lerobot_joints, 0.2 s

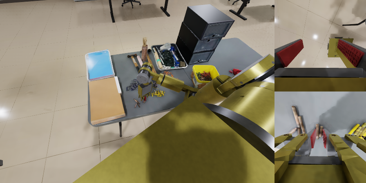R joints -78 80 -125 97 15 -101 -143, 421 -368 16, 0 0 -100, -2 -100 0, 18. L joints -122 -83 108 -115 -25 142 -32, 411 438 252, -1 0 -100, 0 -100 0, 83. Torso joints 295. Base. Head -35 54. Camera 51 -38 824, 47 -34 -81, -58 -81 0
{"right_j1.pos": -77.8, "right_j2.pos": 80.2, "right_j3.pos": -124.6, "right_j4.pos": 96.7, "right_j5.pos": 15.2, "right_j6.pos": -100.7, "right_j7.pos": -142.8, "right_grip.pos": 21, "left_j1.pos": -121.8, "left_j2.pos": -82.8, "left_j3.pos": 107.6, "left_j4.pos": -115.3, "left_j5.pos": -25.2, "left_j6.pos": 142.2, "left_j7.pos": -31.8, "left_grip.pos": 100, "t1.pos": 294.8, "forward.pos": 0.0, "left.pos": 0.0, "turn_left.pos": 0.0, "pan.pos": -35.5, "tilt.pos": 54.4}

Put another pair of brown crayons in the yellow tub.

{"right_j1.pos": -77.8, "right_j2.pos": 80.2, "right_j3.pos": -124.6, "right_j4.pos": 96.7, "right_j5.pos": 15.2, "right_j6.pos": -100.7, "right_j7.pos": -142.8, "right_grip.pos": 8, "left_j1.pos": -121.8, "left_j2.pos": -82.8, "left_j3.pos": 107.6, "left_j4.pos": -115.3, "left_j5.pos": -25.2, "left_j6.pos": 142.2, "left_j7.pos": -31.8, "left_grip.pos": 100, "t1.pos": 294.8, "forward.pos": 0.0, "left.pos": 0.0, "turn_left.pos": 0.0, "pan.pos": -35.4, "tilt.pos": 54.4}
